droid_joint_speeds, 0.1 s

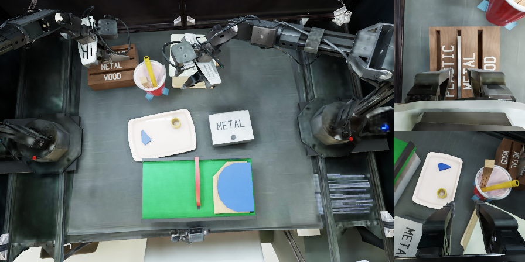R joints -28 8 9 41 48 -73, 127 15 184, -22 63 -74, 92 39 6, 31. L joints 61 -3 33 -19 50 66, 272 258 87, 2 -32 -95, -100 -7 0, 22. Camera -168 -18 852, 21 -1 -98, -6 -100 -1

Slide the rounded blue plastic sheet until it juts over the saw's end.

[0.60, -0.03, -0.10, -0.60, 0.55, 0.12, 0.54, 0.00, 0.00, 0.00, 0.00, -0.01, 0.00, 0.67]
